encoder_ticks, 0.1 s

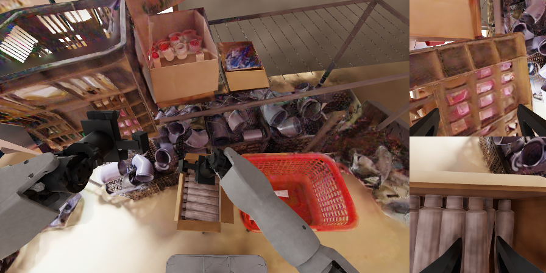R joints -8 -11 39 93 49 -35 70, 444 88 661, 8 41 -91, 100 -2 8, 33. L joints -20 72 -2 -141 -22 47 29, 456 281 985, 82 -7 -56, -57 -4 -82, 78. Torso joints -345. Base. Head 0 58. Camera 163 60 1422, 52 0 -85, 0 -100 0
1960,1925,2488,3109,2606,1646,2845,33,1823,2871,2027,440,1803,2579,2381,78,-345,0,0,2048,2048,2713

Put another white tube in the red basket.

1958,1929,2491,3093,2605,1660,2837,34,1823,2871,2027,440,1803,2579,2381,78,-345,0,0,2048,2048,2713
